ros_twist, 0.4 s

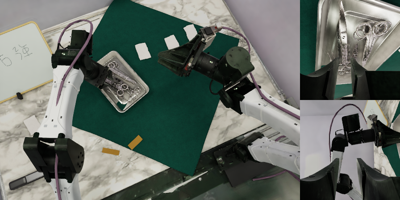R 366 -140 248, 80 60 -2, -2 -1 -100, 34. L 444 49 48, 13 -13 -98, 56 -80 18, 24. Camera 155 -2 774, 21 -9 -97, -40 -91 0

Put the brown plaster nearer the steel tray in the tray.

right_twist: {linear: {x: 0.000, y: 0.000, z: 0.000}, angular: {x: 0.00, y: 0.00, z: 0.00}}
right_gripper: {position: 0.034}
left_twist: {linear: {x: -0.131, y: 0.052, z: 0.069}, angular: {x: 0.11, y: 0.02, z: 0.18}}
left_gripper: {position: 0.025}
